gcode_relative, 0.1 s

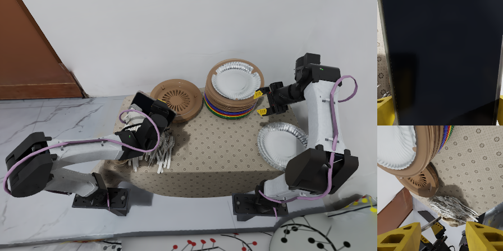R 291 -267 587, 30 51 -80, -82 -28 -49, 40. L 297 116 504, 95 4 -31, 29 -48 83, 86. Camera -172 -28 1167, 53 1 -85, 4 -100 1

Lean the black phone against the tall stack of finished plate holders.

T1 G91 G1 X-0.4 Y2.3 Z-0.8 A1.3 B1.4 C-1.3 S40.2
T2 G91 G1 X-0.8 Y-14.3 Z-0.4 A0.2 B-0.9 C-0.3 S66.2
